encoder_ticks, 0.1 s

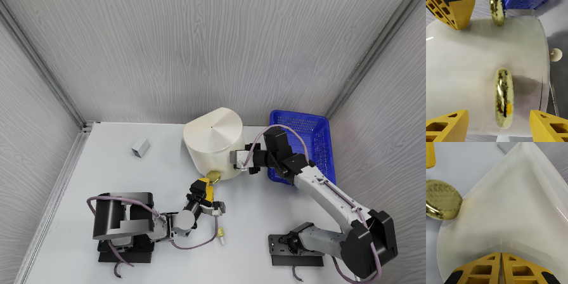R joints 27 72 50 -21 -31 -67, 267 -74 199, 31 75 -59, 85 6 52, 0. L joints -81 101 14 80 -52 63, 184 19 132, 88 -47 -7, -22 -28 -93, 49. Camera -103 18 930, 51 -1 -86, 2 -100 3
2356,2869,2615,1805,1691,1289,0,1131,3196,2208,2953,1454,2770,49

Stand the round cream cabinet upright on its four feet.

2356,2869,2615,1805,1691,1289,0,1170,3225,2231,2958,1503,2781,50
